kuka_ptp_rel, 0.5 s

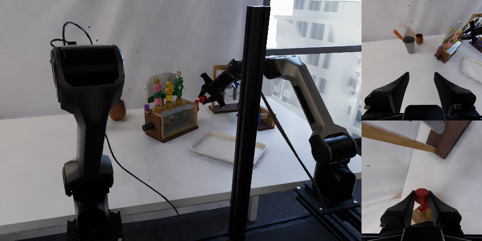R joints 1 139 -114 34 31 43, 612 -142 93, 60 37 -71, -60 -37 -71, 30. L joints 9 58 -39 -40 34 48, 298 285 237, 75 -16 -65, -20 -98 1, 60. Camera -578 232 528, 90 -20 -40, -22 -98 0

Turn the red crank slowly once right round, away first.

R: PTP_REL {A1 0.02, A2 0.11, A3 -0.30, A4 -0.72, A5 0.20, A6 0.28}
R: GRIP(0.0)
